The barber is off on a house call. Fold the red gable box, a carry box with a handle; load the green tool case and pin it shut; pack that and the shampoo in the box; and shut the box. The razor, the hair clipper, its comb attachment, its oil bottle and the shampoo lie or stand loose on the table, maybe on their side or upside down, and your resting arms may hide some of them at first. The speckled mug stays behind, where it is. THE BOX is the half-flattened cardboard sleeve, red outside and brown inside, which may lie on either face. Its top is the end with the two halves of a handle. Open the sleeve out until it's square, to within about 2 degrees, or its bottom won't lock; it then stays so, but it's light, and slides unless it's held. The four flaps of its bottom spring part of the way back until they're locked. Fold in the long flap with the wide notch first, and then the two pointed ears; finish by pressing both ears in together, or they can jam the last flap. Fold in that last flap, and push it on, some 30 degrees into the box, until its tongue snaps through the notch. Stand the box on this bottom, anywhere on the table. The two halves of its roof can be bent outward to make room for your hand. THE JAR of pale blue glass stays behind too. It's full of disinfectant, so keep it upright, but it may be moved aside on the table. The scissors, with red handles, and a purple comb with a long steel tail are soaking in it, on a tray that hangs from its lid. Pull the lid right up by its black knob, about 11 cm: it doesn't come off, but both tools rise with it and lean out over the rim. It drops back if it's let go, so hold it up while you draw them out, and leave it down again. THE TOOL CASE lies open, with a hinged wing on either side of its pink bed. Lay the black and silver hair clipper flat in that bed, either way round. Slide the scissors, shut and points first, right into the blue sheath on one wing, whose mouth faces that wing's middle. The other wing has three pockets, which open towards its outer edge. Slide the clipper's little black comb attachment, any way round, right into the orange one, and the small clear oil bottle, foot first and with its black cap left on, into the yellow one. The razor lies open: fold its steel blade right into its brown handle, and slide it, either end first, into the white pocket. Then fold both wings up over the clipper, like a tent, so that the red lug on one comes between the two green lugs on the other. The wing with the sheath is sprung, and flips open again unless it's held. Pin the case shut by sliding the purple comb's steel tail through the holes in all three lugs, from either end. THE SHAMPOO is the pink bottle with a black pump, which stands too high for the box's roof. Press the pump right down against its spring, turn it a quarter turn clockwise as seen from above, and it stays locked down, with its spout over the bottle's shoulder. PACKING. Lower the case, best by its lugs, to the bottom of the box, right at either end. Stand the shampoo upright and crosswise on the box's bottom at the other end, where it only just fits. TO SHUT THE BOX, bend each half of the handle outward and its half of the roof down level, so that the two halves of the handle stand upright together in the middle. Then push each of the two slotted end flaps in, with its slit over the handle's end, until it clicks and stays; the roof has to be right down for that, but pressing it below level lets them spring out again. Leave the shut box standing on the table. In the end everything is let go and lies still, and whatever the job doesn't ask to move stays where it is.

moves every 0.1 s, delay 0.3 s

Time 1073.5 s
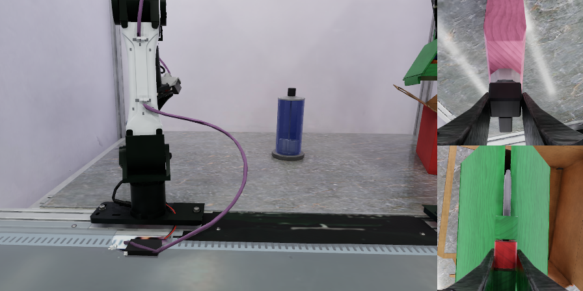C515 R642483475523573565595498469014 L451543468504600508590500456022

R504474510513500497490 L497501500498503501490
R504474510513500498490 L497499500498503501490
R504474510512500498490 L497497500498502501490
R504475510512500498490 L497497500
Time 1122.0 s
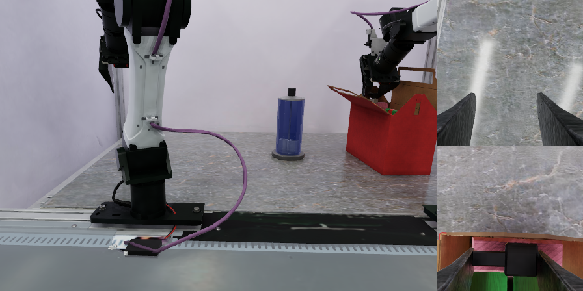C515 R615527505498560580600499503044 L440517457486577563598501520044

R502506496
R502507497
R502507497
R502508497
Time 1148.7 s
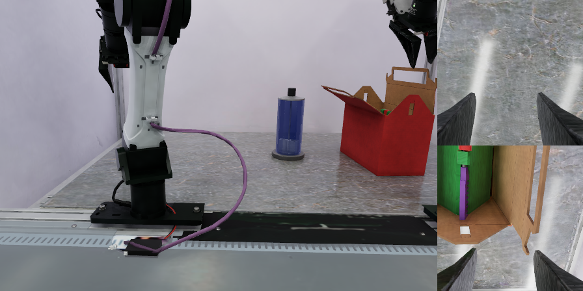C515 R621502457515587548597478509041 L440517457486577563598501520044

R510483500508503497500
R509483500508503497500
R509483500508503497500
R508484501508502497500
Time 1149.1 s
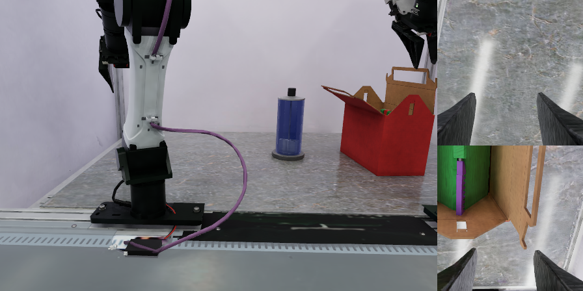C515 R622502456515587548597478509041 L440517457486577563598501520044

R506487502507502498500
R504491504505501499500
R501495506503500500500
R500498506
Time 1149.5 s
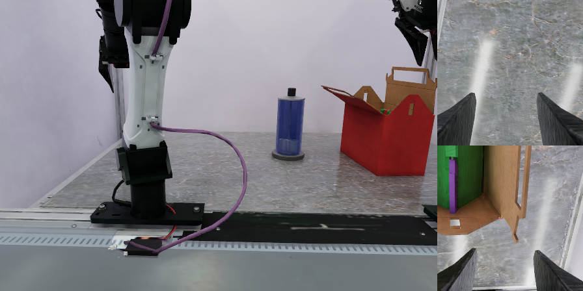C515 R624499454519584551597475506041 L440517457486577563598501520044

R498498505
R498499504
R498499503
R498501502
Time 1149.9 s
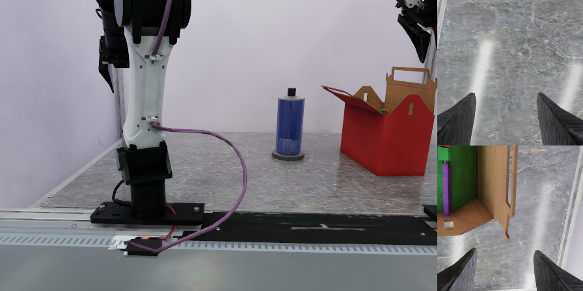C515 R625498455519583553597474505041 L440517457486577563598501520044

R498502501
R499503500
R499502500
R499501499
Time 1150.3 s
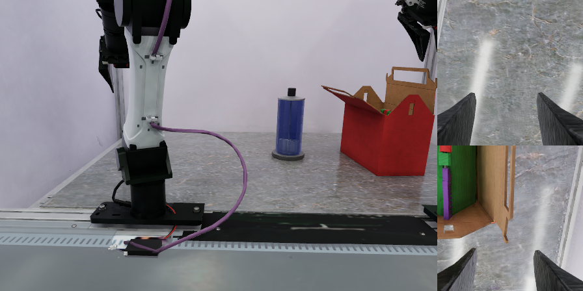C515 R624497456519582554597474504041 L440517457486577563598501520044

hold
hold
hold
hold
hold
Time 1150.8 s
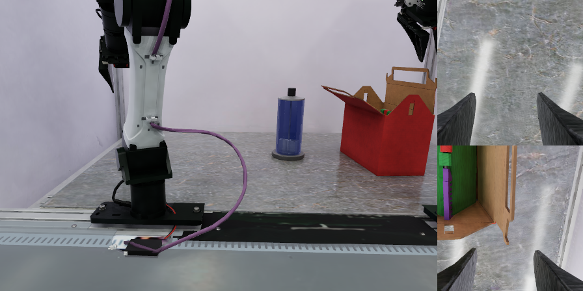C515 R624498456519582554597475505041 L440517457486577563598501520044

hold
R504506504499500504500
R508512509499500508500
R509518513499500510500
R506522516499499510500
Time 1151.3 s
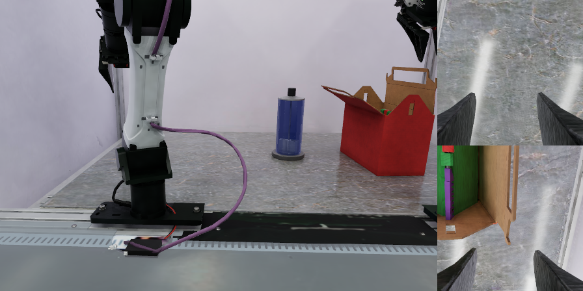C515 R624498456518583553597476505041 L440517457486577563598501520044

R499526516499497507500
R496524516499496505500
R496521514500497503500
R497514510
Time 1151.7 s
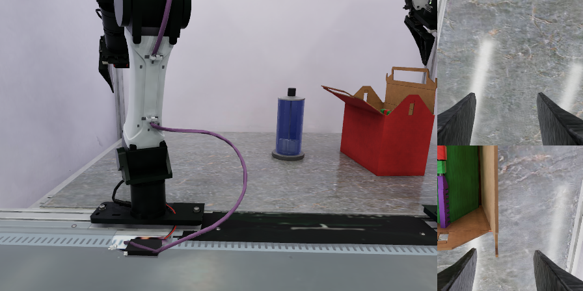C515 R629501458514584553598483502041 L440517457486577563598501520044

R499513508
R499513507
R500515507
R500516506
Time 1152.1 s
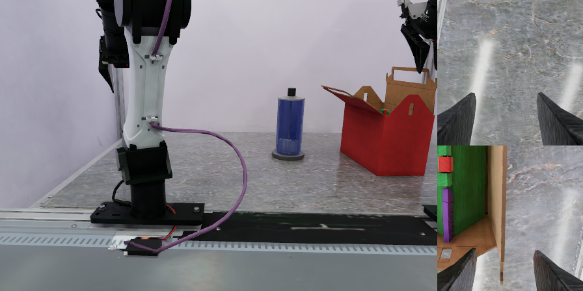C515 R628505462510584553599486504041 L440517457486577563598501520044

R500516507
R500514505
R500512504
R500510502
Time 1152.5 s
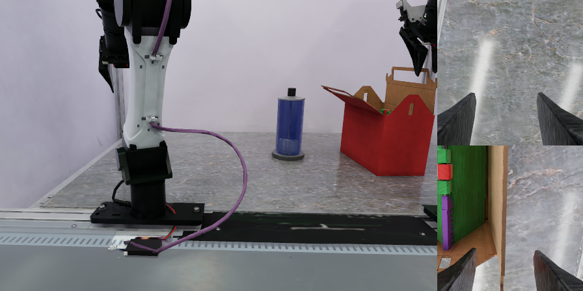C515 R628507464510584554599486504041 L440517457486577563598501520044

R499509501
R499509500
R499509500
R499508499
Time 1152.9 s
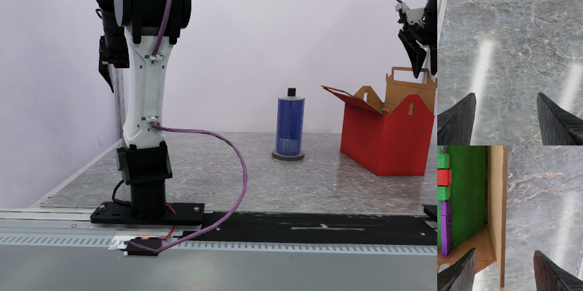C515 R628508465510584554599486504041 L440517457486577563598501520044

R499504500
hold
hold
R500500500500500500460
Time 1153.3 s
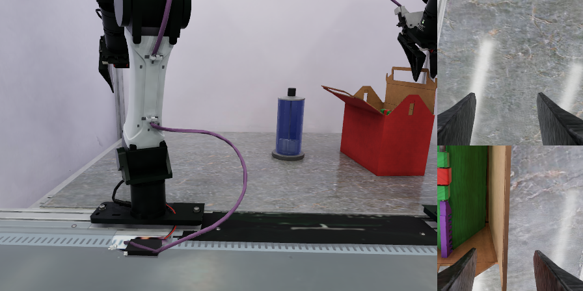C515 R628510465509584553599486505041 L440517457486577563598501520044

R500500500500500500460
R500500500499500500475
hold
hold
